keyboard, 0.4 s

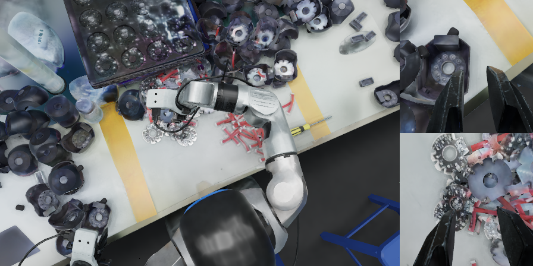R -68 872 205, -30 95 -7, 6 10 99, 37. L -254 868 -105, 13 75 64, 98 -1 -19, 18. Camera 958, 0 99 17, 100 0 0

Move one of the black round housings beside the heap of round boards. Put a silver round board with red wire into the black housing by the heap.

R> a13 f14 s1 i1 j1 x1 L> f19 w7 x1
